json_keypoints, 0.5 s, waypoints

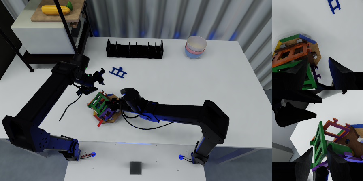R 218 144 162, 35 86 -38, 47 -51 -72, 25. L 292 194 195, 34 -35 -87, 46 -75 48, 40. Camera -171 4 853, 56 1 -83, 2 -100 1
{"right": {"points": [176.2, 41.0, 207.4, 207.4, 155.5, 178.5, 228.7, 132.5, 146.0]}, "left": {"points": [251.9, 236.1, 299.9, 306.2, 171.9, 209.2, 278.4, 216.7, 180.7]}}

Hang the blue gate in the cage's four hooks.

{"right": {"points": [163.8, 6.8, 220.1, 194.3, 121.5, 192.0, 214.5, 99.9, 159.8]}, "left": {"points": [251.9, 236.1, 299.8, 306.1, 172.0, 209.0, 278.5, 216.5, 180.7]}}
